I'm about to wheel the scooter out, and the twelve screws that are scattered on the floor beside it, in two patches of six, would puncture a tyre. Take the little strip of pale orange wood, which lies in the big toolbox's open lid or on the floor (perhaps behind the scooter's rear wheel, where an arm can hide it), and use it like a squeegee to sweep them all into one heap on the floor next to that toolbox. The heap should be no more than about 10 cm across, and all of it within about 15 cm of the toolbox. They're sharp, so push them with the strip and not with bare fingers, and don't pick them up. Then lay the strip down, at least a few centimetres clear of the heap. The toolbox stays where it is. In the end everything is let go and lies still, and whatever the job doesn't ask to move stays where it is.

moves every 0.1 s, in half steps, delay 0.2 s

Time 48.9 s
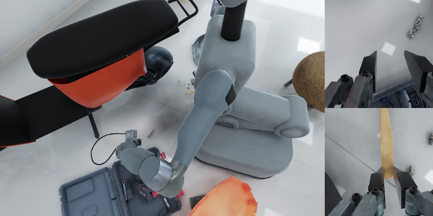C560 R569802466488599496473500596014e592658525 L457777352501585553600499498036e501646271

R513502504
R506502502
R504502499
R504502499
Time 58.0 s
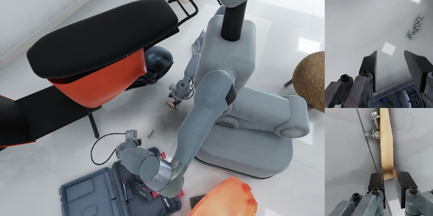C560 R526811433491599506564501577014e575698497 L457777352501585553600499498036e501646271

hold
R489500507502498501490
R479500514
R461500490499490502490
R452500461499482502490
R467498466500488500490
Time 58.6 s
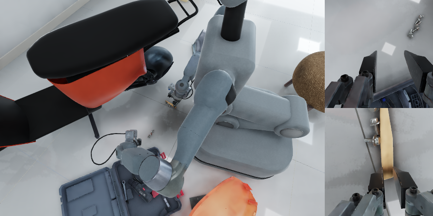C560 R522812433491599507561500579014e573699496 L457777352501585553600499498036e501646271

R473500466500488500490
R465502457502484501490
R456500440500480500490
R470500463500486500490
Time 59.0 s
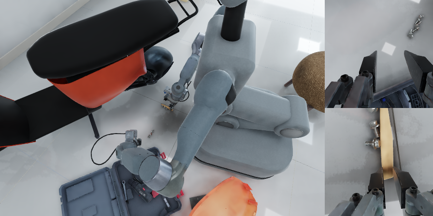C560 R515811424490599506552501585014e566701491 L457777352501585553600499498036e501646271

R473502466502488501490
R471504453502482501490
R463500433498478499490
R476500463500486500490e481510469
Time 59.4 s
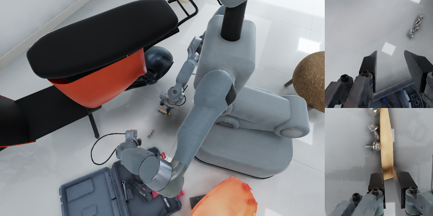C560 R509811414489599504542500591014e559704484 L457777352501585553600499498036e501646271

R477500461502488501490e483510467
R479504447501484498490
R472500430498480499490
R481502460500488500490
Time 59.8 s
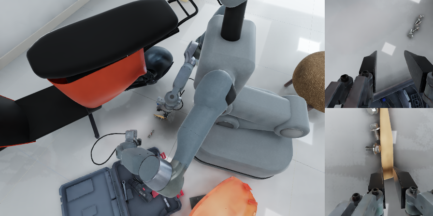C560 R503811403489599503530501595014e553706476 L457777352501585553600499498036e501646271

R484502459502488501490
R482502444502482501490
R480500431499482502490
R484502445500486500490
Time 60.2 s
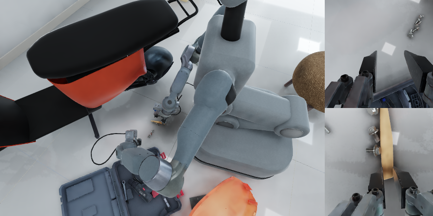C560 R500811392489599502519500598014e547708468 L457777352501585553600499498036e501646271

R488504454500488500490
R491502463500490500490
R493502475502492501490
R499478504
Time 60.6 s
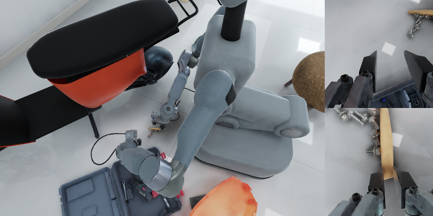C560 R497811382489599500510501599014e543708460 L457777352501585553600499498036e501646271

R504454527
R515462545498514499490
R525478552497526501490
R527490540498520499490
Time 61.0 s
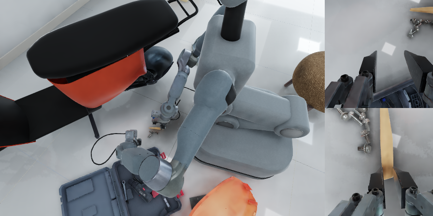C560 R498806386488599502513500599014e544707463 L457777352501585553600499498036e501646271

R531496540498520499490
R532496550498530499490
R531500546501524498490
R529498541500524500490
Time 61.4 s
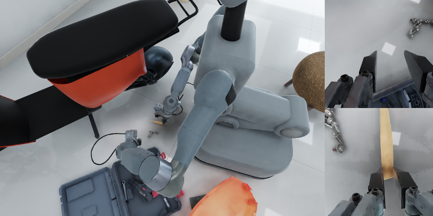C560 R504805397489599503531500595014e551707472 L457777352501585553600499498036e501646271

R533496548497530501490
R530502545500522500490
R528500543500524500490
R533496548498532499490
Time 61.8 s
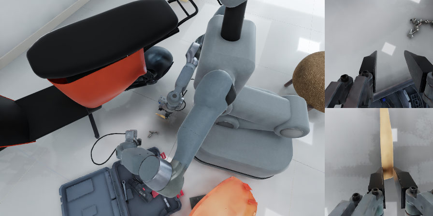C560 R510805407490599506547500588014e559707478 L457777352501585553600499498036e501646271

R527500540501522498490
R526500538500522500490
R531498548497532501490
R526500542500522500490
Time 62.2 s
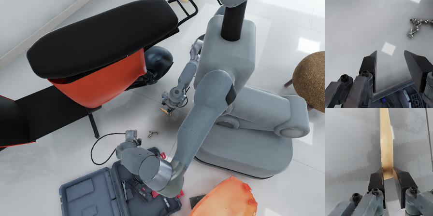C560 R514804414490599507563501578014e566706484 L457777352501585553600499498036e501646271

R526498538500522500490e523486526
R531496546498532499490e532482531
R525500540501522498490
R524500537500522500490
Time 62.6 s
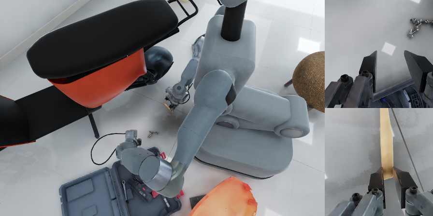C560 R520805425492599509578500563014e573704489 L457777352501585553600499498036e501646271

R531498548497532501490
R527500540500522500490
R524498537500522500490
R530496545498532499490
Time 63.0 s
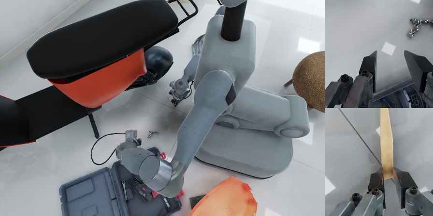C560 R526805434494599511587500549014e581700494 L457777352501585553600499498036e501646271

R524500541501522498490
R523500539500522500490
R531498548499532502490e561484505
R526500544502524501490e556490497
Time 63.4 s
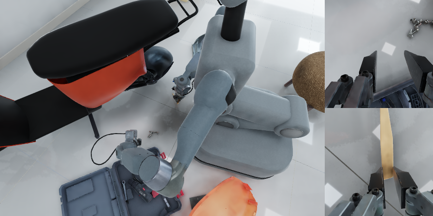C560 R530805440496599510595501532014e588697497 L457777352501585553600499498036e501646271

R526500538500524500490
R530498550498532499490
R526498544500522500490
R524498543502522501490e559490485
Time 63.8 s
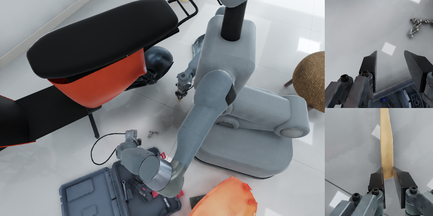C560 R536805451499599511599500512014e598695497 L457777352501585553600499498036e501646271

R530498550500530500490e572488477
R530500543500526500490
R528500545500524500490
R528498545500526500490
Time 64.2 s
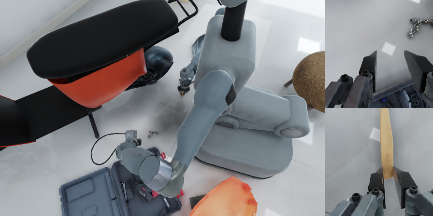C560 R541805460500599512600501495014e608691496 L457777352501585553600499498036e501646271

R528498551502524501490e555488474
R523500539500518500490e555496461
R522500528499516497490
R515500524500514500490
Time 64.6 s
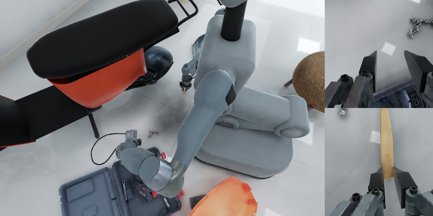C560 R546805468501599511598501479014e616688494 L457777352501585553600499498036e501646271

R512500521500510500490e528500473
R513500517500508500490e530504466
R510500514500508500490
R510500514500508500490
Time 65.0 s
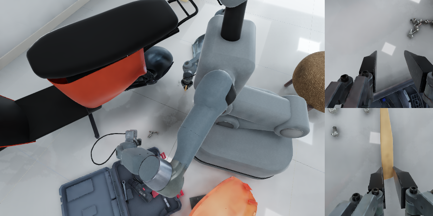C560 R548805472502599511596501472014e622688489 L457777352501585553600499498036e501646271

R506500513500508500490e517504474
R508500513500506500490e521508467
R506500506
R504500506
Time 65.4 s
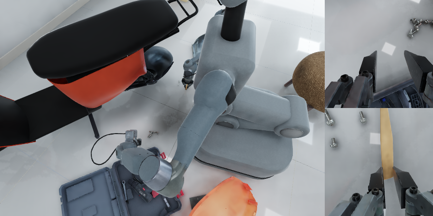C560 R550804475503599511595501467014e625688485 L457777352501585553600499498036e501646271

hold
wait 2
R505516504501502498490
R508532507501504498490
R502536507502500501490e499518470
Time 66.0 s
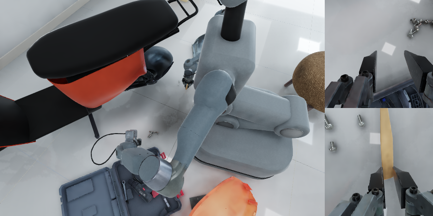C560 R551806476504599511594500466014e626689483 L457777352501585553600499498036e501646271

R499532504500496500490e499518470
R491518508500482500490
R484504516502468501490
R481500515502462501490
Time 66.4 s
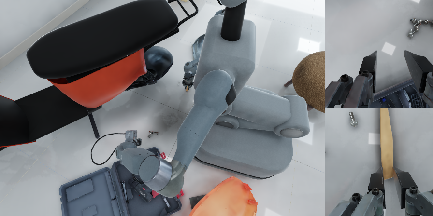C560 R551812476503599511596500471014e625691481 L457777352501585553600499498036e501646271

R484500510500462500490
R485500508500462500490
R487500508500462500490
R486500506500464500490
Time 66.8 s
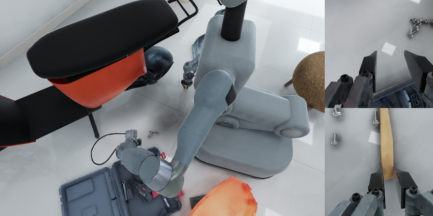C560 R548812479500599512600500499014e622689487 L457777352501585553600499498036e501646271

R487500506500464500490
R486500506499462502490
R486500506500462500490
R484500503502462501490
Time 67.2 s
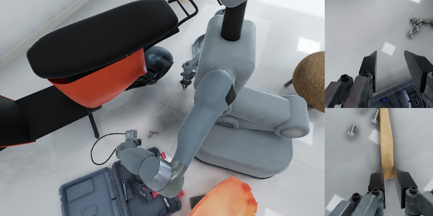C560 R545812480496599511597501526014e619687493 L457777352501585553600499498036e501646271

R481500500502462501490
R482500496500462500490
R477500495500462500490
R475500492500464500490
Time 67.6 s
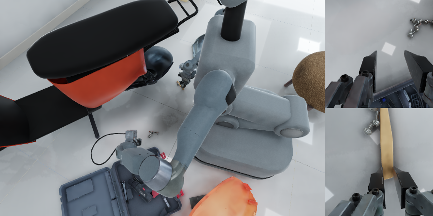C560 R542812479494599510585500552014e615685498 L457777352501585553600499498036e501646271

R470500488500464500490
R466500481500462500490
R461500473499464502490e477514499
R457500459499466502490e473524491
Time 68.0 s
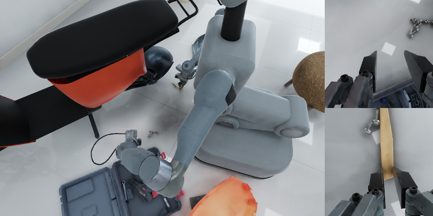C560 R536812477492599508568500573014e610685501 L457777352501585553600499498036e501646271

R452500447498466499490
R467500460498478499490
R469500460500486500490
R468500450502482501490
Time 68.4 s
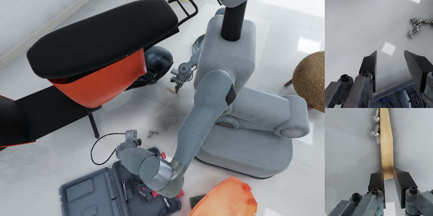C560 R528811469490599505551501586014e605690499 L457777352501585553600499498036e501646271

R457500432497480501490
R477500461498488499490e463510503
R476500463500490500490e461510504
R473500453502488501490
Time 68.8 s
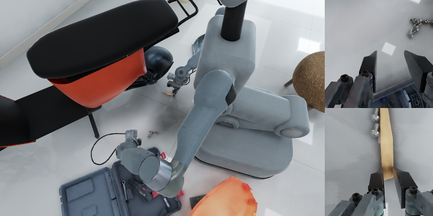C560 R522811458489599503541501591014e599695496 L457777352501585553600499498036e501646271

R466500436499488502490
R480500458500492500490
R483500469500494500490e466506502
R485500470500494500490e463504505
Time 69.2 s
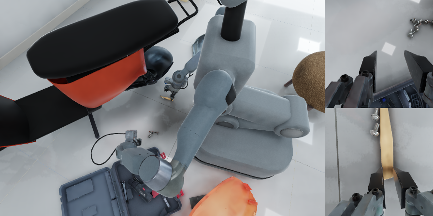C560 R517811449489599503534501594014e593698494 L457777352501585553600499498036e501646271

R485500470500494500490
R489500475500496500490
R490500480
R492500485500496500490e475500507
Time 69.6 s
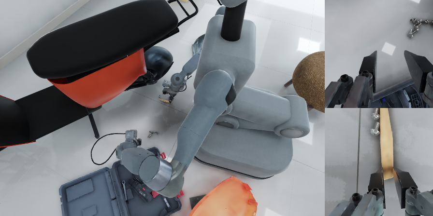C560 R515812443489599503531501595014e587700494 L457777352501585553600499498036e501646271

R492500485e472496510
R493500489
R493500489
R494500486500498500490
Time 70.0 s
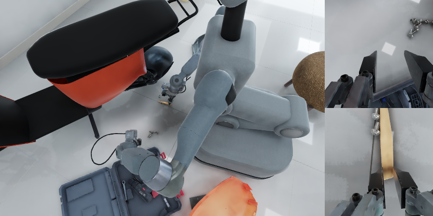C560 R514812440489599503529500596014e584700493 L457777352501585553600499498036e501646271

R497500491e481496507
Re484494512
hold
hold
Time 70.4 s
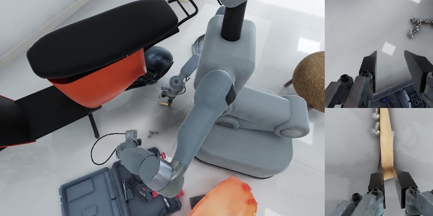C560 R513811438489599502528501596014e582701493 L457777352501585553600499498036e501646271

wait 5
R504476514
R508454526
R504464547
R500484559499502502490
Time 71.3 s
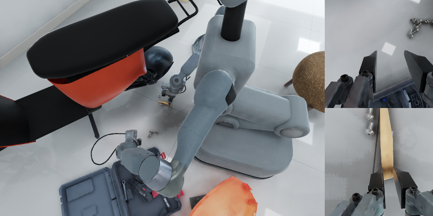C560 R514808442490599503529500596014e582698497 L457777352501585553600499498036e501646271

R502496559
R501500557e498466537
R501504561498502499490e496462539
R496504558
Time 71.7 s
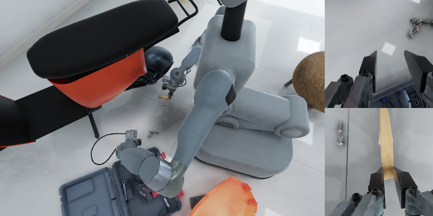C560 R515806453489599502530501596014e584692504 L457777352501585553600499498036e501646271

R497514535
R500524515
R498526508502494501490
R497522497500486500490
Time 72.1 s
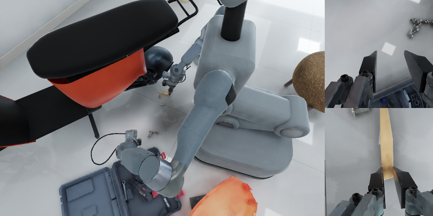C560 R514809462489599503531500595014e583688508 L457777352501585553600499498036e501646271

R492512479498476499490e467496506
R488504471500468500490e457492509
R485500449500472500490
R487500431500480500490
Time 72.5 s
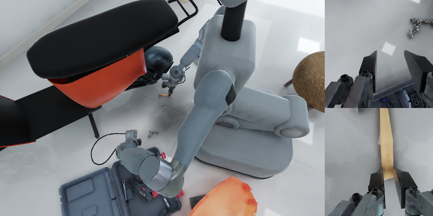C560 R513811459489599501515500599014e580689507 L457777352501585553600499498036e501646271

R490500434497486501490
R493500437e466516483
R492500432500500500490e460520474
R493500418
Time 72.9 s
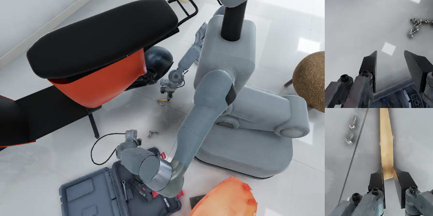C560 R511811448488599501506500600014e573692504 L457777352501585553600499498036e501646271

R498500447
R495500458500502500490
R497502457e474516477
R496500446498502499490e472514476
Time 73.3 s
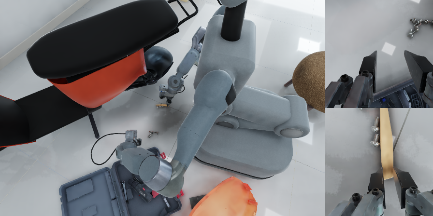C560 R509812437488599501507499600014e568696499 L457777352501585553600499498036e501646271

R495500463
R494500473500502500490
R497500476
R499500479
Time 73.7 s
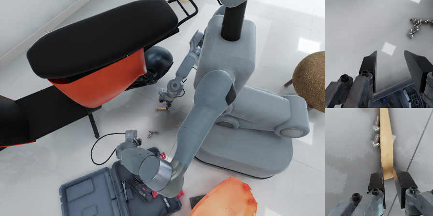C560 R508811428488599501508500600014e564699495 L457777352501585553600499498036e501646271

R500500481500502500490
R501500484e483500494
R500500481e482500496
R497500484
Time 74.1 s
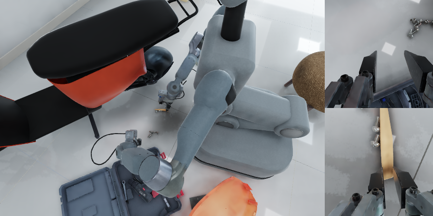C560 R508812425489599501510500600014e563700493 L457777352501585553600499498036e501646271

R497500484
R499500491
R501500496
hold
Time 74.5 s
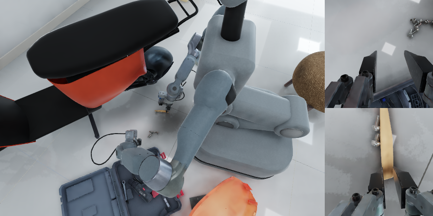C560 R508812422488599501509500600014e561700491 L457777352501585553600499498036e501646271

hold
R492500493498502499490
R485500489498504499490
R483500463500508500490
R485500443500510500490
R488500425498508499490
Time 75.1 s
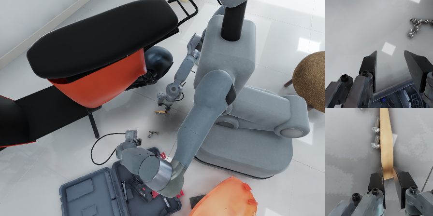C560 R505812420489599502512500599014e559702488 L457777352501585553600499498036e501646271

R489502429500506500490
R489502436500506500490
R487502435
R485502434
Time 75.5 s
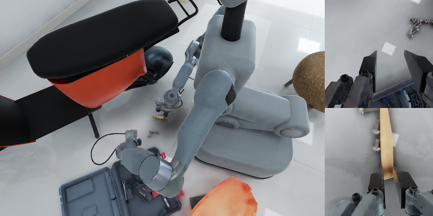C560 R503811405488599502517500599014e556707477 L457777352501585553600499498036e501646271

R485500436
R487502437500496500490
R485502434500492500490
R488502446500492500490
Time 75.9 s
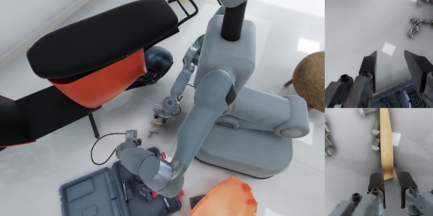C560 R500811391489599501517501599014e551710465 L457777352501585553600499498036e501646271

R487500456502494501490
R490502459502492501490
R491500462500492500490
R493502475
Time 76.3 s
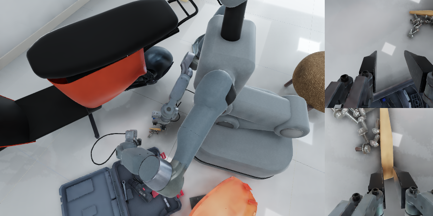C560 R498811380489599501512500599014e548710457 L457777352501585553600499498036e501646271

R496478505
R502454526
R495462534
R491480527
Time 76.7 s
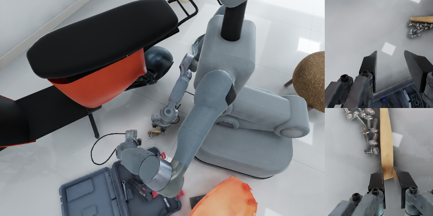C560 R498808381489599502510499600014e547710456 L457777352501585553600499498036e501646271

R494492525
R495496522e488488530
R494496517e483488526
R493494517
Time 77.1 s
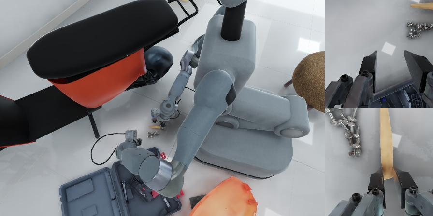C560 R497805386489599501510500599014e547709462 L457777352501585553600499498036e501646271

R498496514
R498498514
R498498514
R497496510
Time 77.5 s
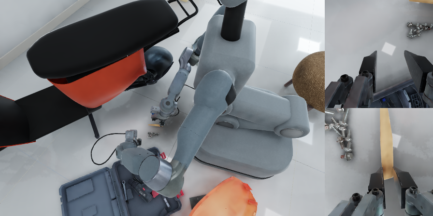C560 R497805389489599501510500600014e546708466 L457777352501585553600499498036e501646271

R497496503
R498498499e490494505
Re490494505
hold
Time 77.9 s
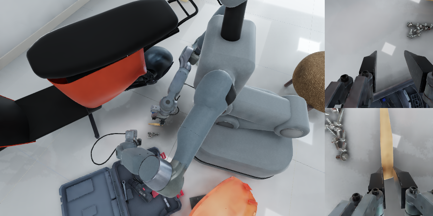C560 R497805390489599501510500599014e546707467 L457777352501585553600499498036e501646271

hold
hold
R495508509
R490514518
R488516525
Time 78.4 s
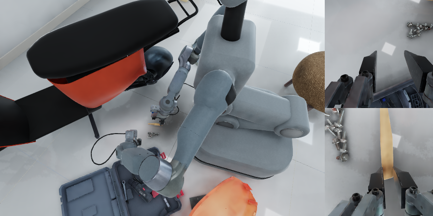C560 R496805390488599500510501600014e545707468 L457777352501585553600499498036e501646271

R493510517
R495510509
R494512506
R495514509
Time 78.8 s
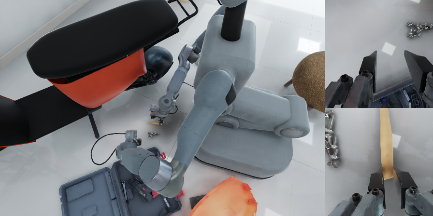C560 R495807393489599500510501600014e544706469 L457777352501585553600499498036e501646271

R496514507
R499516504e489496501
R499516502
R500508500
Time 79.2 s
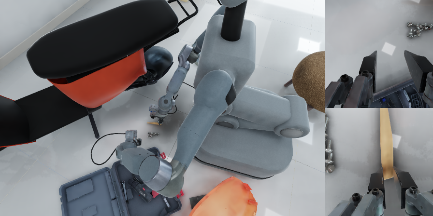C560 R494810395489599500510501600014e544706469 L457777352501585553600499498036e501646271

hold
hold
hold
R499500497500498500514
